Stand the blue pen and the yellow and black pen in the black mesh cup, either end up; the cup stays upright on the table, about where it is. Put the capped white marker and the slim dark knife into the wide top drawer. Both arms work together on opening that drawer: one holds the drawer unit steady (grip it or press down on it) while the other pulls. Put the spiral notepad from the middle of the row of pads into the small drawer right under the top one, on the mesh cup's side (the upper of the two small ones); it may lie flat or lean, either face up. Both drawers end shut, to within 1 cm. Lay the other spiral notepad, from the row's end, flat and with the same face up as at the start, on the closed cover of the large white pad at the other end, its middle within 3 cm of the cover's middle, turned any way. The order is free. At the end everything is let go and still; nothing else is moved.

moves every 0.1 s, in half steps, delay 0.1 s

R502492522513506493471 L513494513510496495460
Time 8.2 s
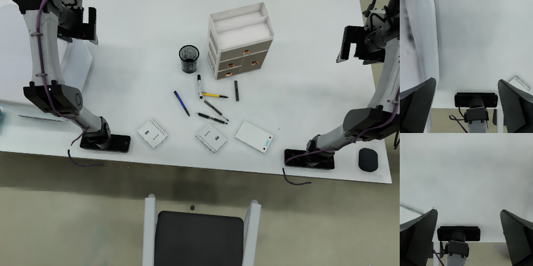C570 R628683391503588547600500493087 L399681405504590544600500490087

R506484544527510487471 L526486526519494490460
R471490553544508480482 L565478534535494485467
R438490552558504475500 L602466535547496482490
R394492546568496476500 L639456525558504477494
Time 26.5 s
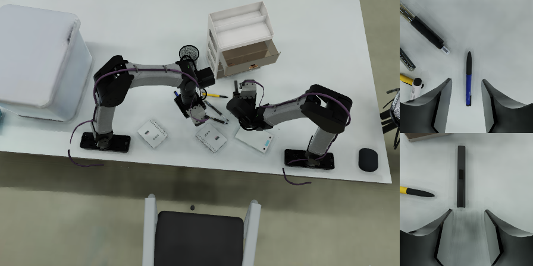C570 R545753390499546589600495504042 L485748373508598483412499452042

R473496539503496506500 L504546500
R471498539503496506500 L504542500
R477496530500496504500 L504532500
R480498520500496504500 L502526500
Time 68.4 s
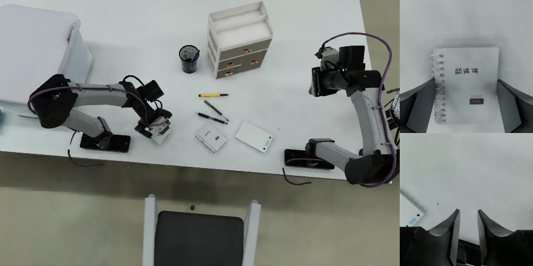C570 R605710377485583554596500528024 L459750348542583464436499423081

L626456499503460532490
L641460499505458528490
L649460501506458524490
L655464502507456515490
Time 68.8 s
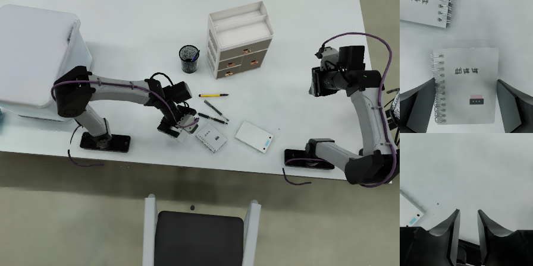C570 R605710377485583554596500528024 L483743348536589472446495416081

L657468504507456511490
L667474503506454501490
L679476502503452492490
L681488502501448486490
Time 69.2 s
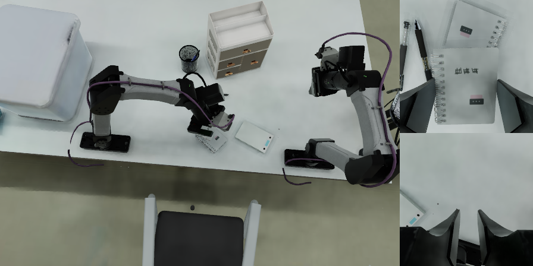C570 R605710377485583554596500528024 L512739348541589482461499408081

L679496500498444482490
L661514501497442486490
L649526501497442488490
L648528499496454480490
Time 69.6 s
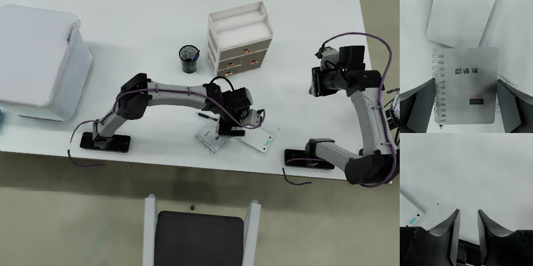C570 R605710377485583554596500528024 L538741348550586492483501401081

L652526498495464472490
L608534496498476476490
L568538496498484482490
L532532495499488490490
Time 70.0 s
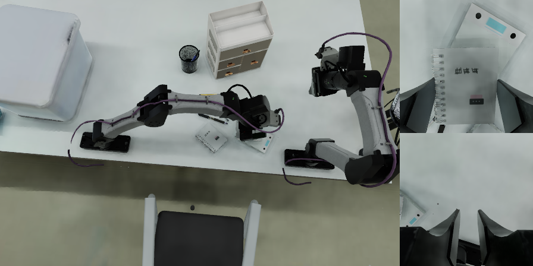C570 R605710377485583554596500528024 L553748347556582497495500400081

L526526496499492492490
L520528496499492494490
L518528494500494496490
L518528494500494496490
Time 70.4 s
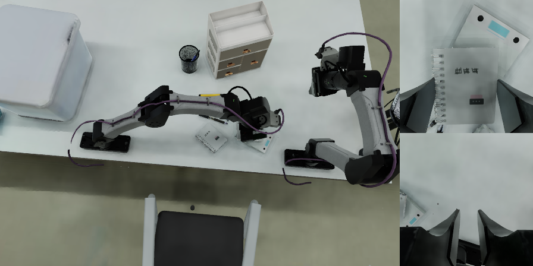C570 R605710377485583554596500528024 L554749347557582497496499400081

L518522494501494494490
L520518496501494494490
L520516496501494494490
L522508496501494492490
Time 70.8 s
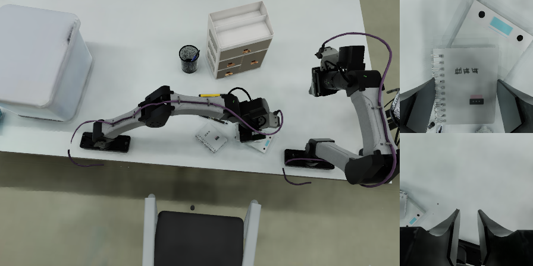C570 R605710377485583554596500528024 L553751348556583497496499400081

L522508494499494492490
L520510494499496494490
L512510497
L508506499
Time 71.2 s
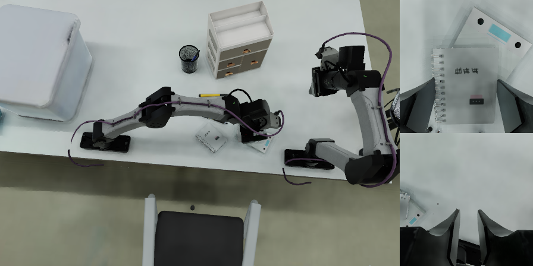C570 R605710377485583554596500528024 L556751347559581498498500400082

L502506500
L500504500
L498504500
L498504500
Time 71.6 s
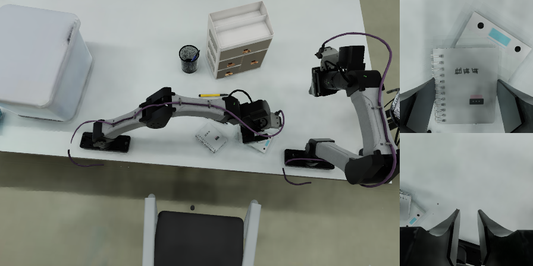C570 R605710377485583554596500528024 L556751347560580499499500400082

L496504500
L496504500
L494504501
L494504501
L494504499
L494504499
R500500500500500500534 L494504501500500502514
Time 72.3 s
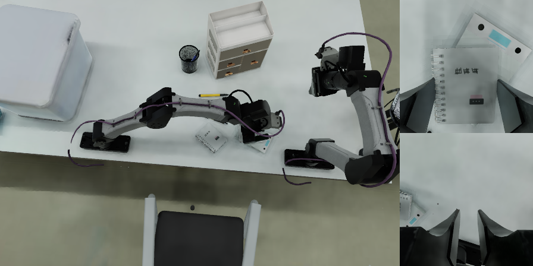C570 R605710377485583554596500528024 L557751347560580499499500400082

R500500500500500500534 L494504501500500502506
R500500500500500500521 L492502499500500504506
L490498497
L488490495501500506500
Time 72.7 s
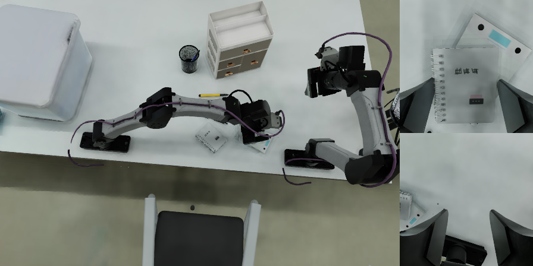C570 R605710377485583554596500528057 L557751347560580499499500400086

L483482493499500508500
R502498520510514497500 L475470494499498512500
R504496542518526496500 L472458497499496510500
R462504564530526493500 L457436510499488508500
R422514573535520493500 L438418524499482506500
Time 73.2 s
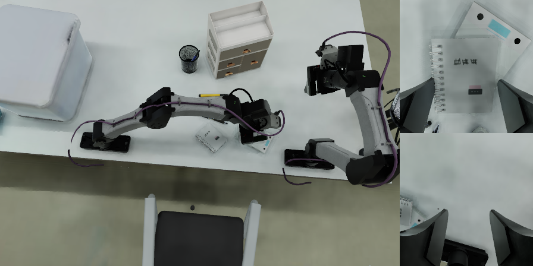C570 R603708382488579560597497523057 L552751347554584499500499400086

R376528574538512497500 L393402536497476512500
R361528579540510500500 L355388543495474516500
R355522584545512508500 L357372559499472506500
R355514584547514514500 L372368572501472494500
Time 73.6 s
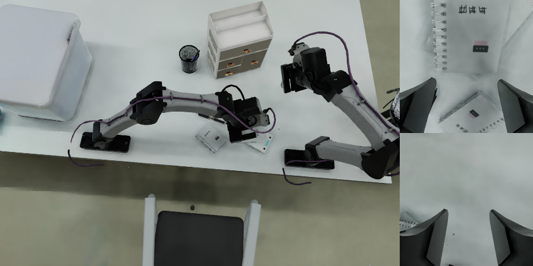C570 R577714390484570570595491531057 L533745349541591501509497400086

R361512579548514520500 L372380570505476488500
R364510573546510524500 L363396563507478485500
R376508568543510528500 L346410554507482487500
R383504565539508531500 L340414551507484487500
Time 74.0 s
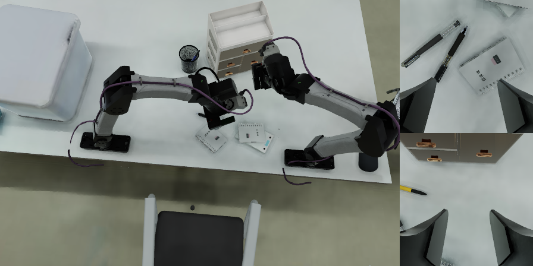C570 R553718399477555580594492532057 L508735358538592505521497402086

R399514555533508527500 L340416549507486485500
R410526544524506522500 L339422545507488485500
R440524528517506514500 L337428539507490487500
R465516517511506509500 L334436531505494489500
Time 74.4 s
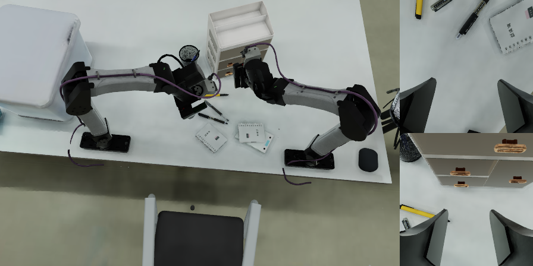C570 R538725405472546584594496533057 L482725366540591513532499405086

R485496513509506507500 L336442527501496490500
R495490511509508505500 L337446523501496490500
R499494508506508503500 L338446525501480490500
R501496508504508504500 L338446525503464490500
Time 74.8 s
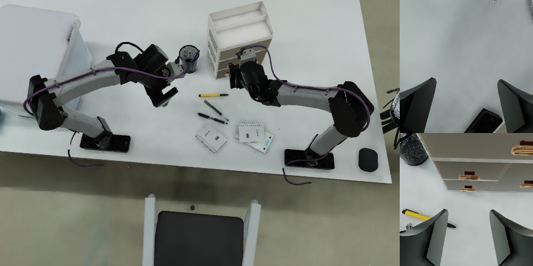C570 R536725406471543585594497533057 L457717375542588520544500410086

R501496506504506504500 L343446520505452489500
R501496506504506504500 L350450512505446489500
R501498506504506502500 L358460511505444491500
L363468517505440493500
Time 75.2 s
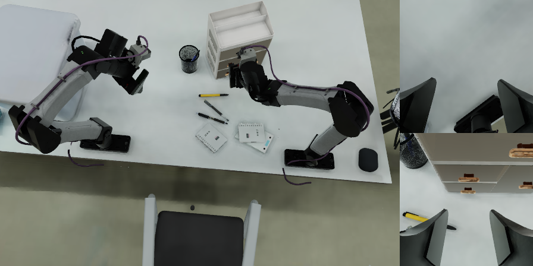C570 R536724406472542587595498531057 L431710383535586537573500431086

L399472513507454493500
L434470508509470493500
L476470498511490493500
L497468494513500493500
